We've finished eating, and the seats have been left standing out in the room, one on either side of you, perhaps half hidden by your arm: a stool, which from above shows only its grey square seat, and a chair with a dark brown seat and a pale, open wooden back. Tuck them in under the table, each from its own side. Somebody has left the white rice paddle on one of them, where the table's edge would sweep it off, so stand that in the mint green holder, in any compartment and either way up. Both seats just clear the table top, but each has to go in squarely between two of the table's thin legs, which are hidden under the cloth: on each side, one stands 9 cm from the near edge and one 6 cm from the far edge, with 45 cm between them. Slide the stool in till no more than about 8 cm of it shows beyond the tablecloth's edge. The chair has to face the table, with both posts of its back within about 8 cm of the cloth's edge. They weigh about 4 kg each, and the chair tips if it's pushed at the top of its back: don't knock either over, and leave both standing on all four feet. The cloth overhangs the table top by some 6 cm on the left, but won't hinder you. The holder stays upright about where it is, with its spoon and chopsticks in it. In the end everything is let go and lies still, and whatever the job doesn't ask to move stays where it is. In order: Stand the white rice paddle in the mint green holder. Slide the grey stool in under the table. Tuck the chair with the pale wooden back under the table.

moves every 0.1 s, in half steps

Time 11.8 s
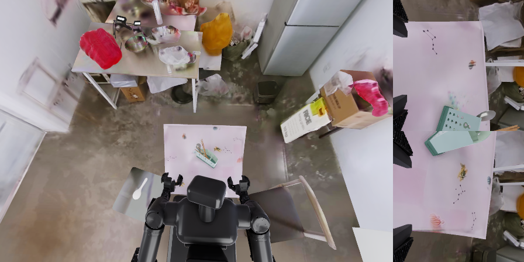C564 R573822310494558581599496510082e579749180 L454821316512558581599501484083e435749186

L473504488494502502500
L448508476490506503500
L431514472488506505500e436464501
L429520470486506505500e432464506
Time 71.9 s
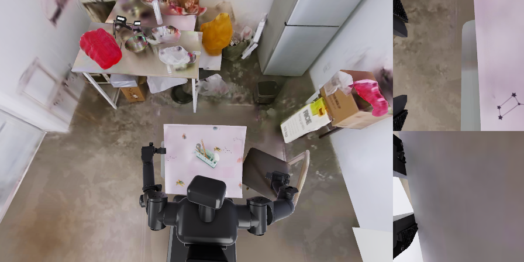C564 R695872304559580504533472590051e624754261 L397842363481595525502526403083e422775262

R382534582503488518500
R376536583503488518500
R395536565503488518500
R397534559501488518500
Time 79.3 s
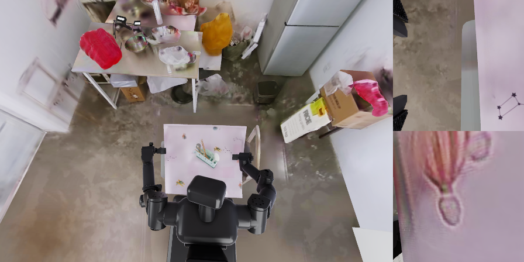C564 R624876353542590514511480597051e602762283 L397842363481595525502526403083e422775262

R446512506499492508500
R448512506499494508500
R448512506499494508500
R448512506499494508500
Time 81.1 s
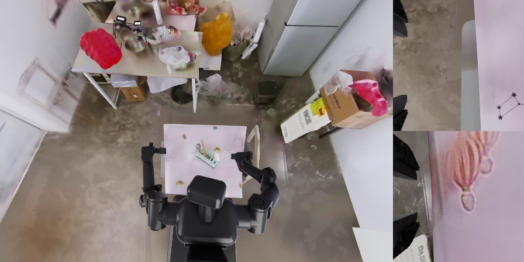C564 R622862352550586511508483598051e607757284 L397842363481595525502526403083e422775262

R467414515499498492500
R463412515501498492500
R457414516501498492500
R457414514499500492500
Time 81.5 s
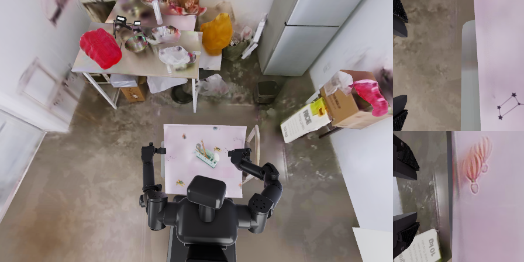C564 R615845353555583510507484598051e609751288 L397842363481595525502526403083e422775262

R473448512
R489482511
hold
R502496502
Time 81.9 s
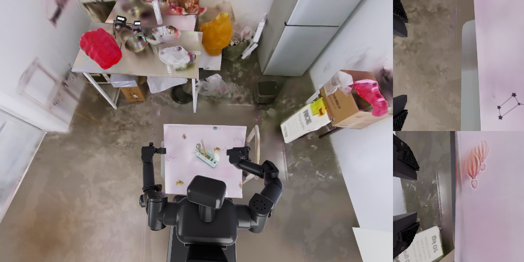C564 R613841354556582511506483598051e609749290 L397842363481595525502526403083e422775262

hold
hold
hold
hold
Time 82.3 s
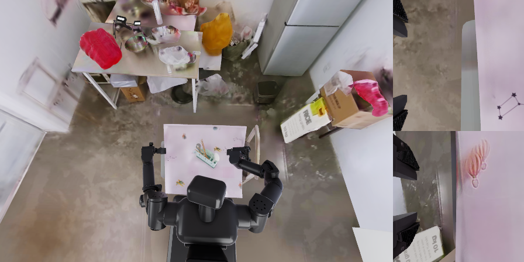C564 R613840354556582511506483598051e609749290 L397842363481595525502526403083e422775262

hold
hold
hold
hold
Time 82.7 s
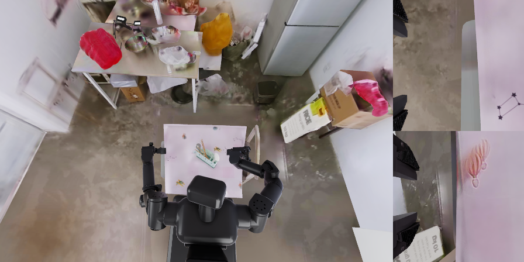C564 R613840354556582511506483598051e609749290 L397842363481595525502526403083e422775262

hold
hold
hold
hold
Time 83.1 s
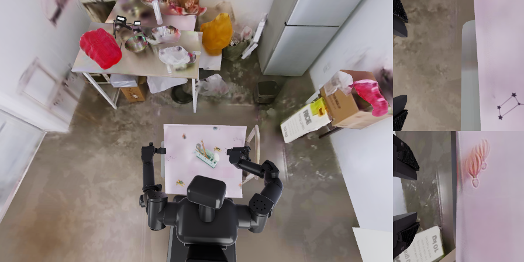C564 R613840354556582511506483598051e609748290 L397842363481595525502526403083e422775262

done
